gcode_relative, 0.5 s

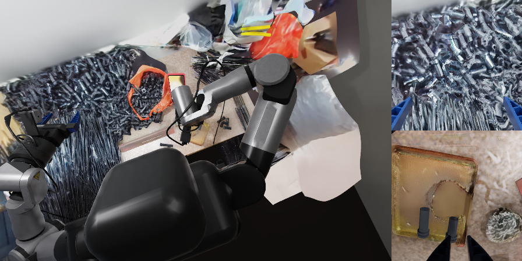R 269 -151 63, 0 0 -100, 52 86 -1, 17. L 436 310 232, 77 -24 -59, -29 -96 0, 102. Camera 102 -119 875, 15 -5 -99, -35 -94 -1

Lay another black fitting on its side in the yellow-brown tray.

T1 G91 G1 X-28.2 Y93.0 Z-3.6 A-0.1 B-0.1 C53.3 S25.5
